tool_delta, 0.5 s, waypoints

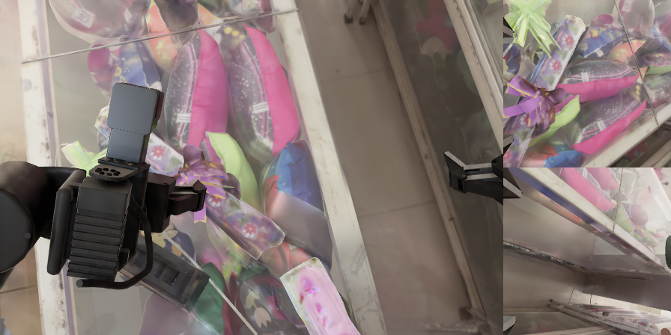R 301 778 321, -36 57 73, 90 2 43, 107. L -118 740 247, 10 87 49, 98 1 -21, 90. Camera 880, 0 94 34, 100 0 0

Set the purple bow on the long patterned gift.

done
